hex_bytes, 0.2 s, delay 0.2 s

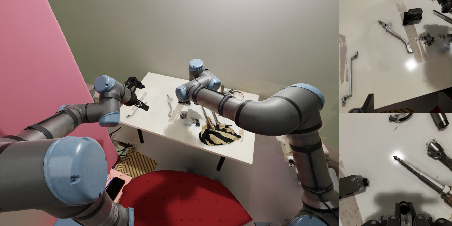R 159 812 827, 11 99 12, 74 0 -68, 14. L -160 688 680, 33 84 44, 80 0 -60, 87. Camera 911, -1 74 67, 100 2 0

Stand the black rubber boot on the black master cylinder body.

85076D8AD8227FD738FFF800800800800800800001
